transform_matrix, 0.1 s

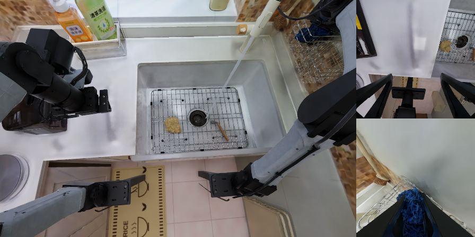R 500 -553 252, 44 -71 -55, -78 -60 15, 30. L 256 228 156, 7 1 -100, 11 -99 0, 96. Camera 77 -12 583, 31 -5 -95, -7 -100 3
right matrix: 0.437 -0.784 0.440 0.500 -0.366 -0.602 -0.710 -0.553 0.822 0.149 -0.550 0.252; gripper: 0.030
left matrix: 0.992 0.107 0.074 0.256 0.107 -0.994 0.008 0.228 0.074 0.000 -0.997 0.156; gripper: 0.096

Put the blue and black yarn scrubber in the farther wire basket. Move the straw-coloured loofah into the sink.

right matrix: 0.435 -0.786 0.440 0.501 -0.364 -0.600 -0.712 -0.552 0.824 0.149 -0.547 0.247; gripper: 0.044
left matrix: 0.991 0.107 0.073 0.256 0.107 -0.994 0.006 0.228 0.074 0.002 -0.997 0.156; gripper: 0.097
